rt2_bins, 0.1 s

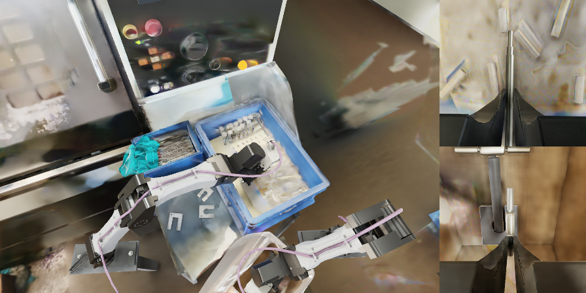R -71 -178 64, -15 20 -97, 76 65 1, 7. L 240 -148 194, 28 -64 -71, -92 -40 1, 9. Camera -96 4 1068, 46 -2 -89, -6 -100 0

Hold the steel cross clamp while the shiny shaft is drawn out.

0 128 128 128 128 128 128 255 128 128 128 128 128 128 179
